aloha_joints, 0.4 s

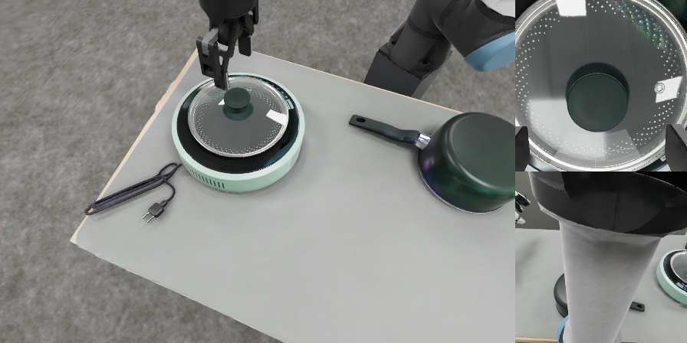R joints -205 -84 104 -109 -90 -320, 521 -98 211, 0 1 -100, -91 -41 0, 76. Camera 740 207 562, -31 -34 -89, -75 66 0
[-3.585, -1.466, 1.810, -1.909, -1.565, -5.579, 0.89]

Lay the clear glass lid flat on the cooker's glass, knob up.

done
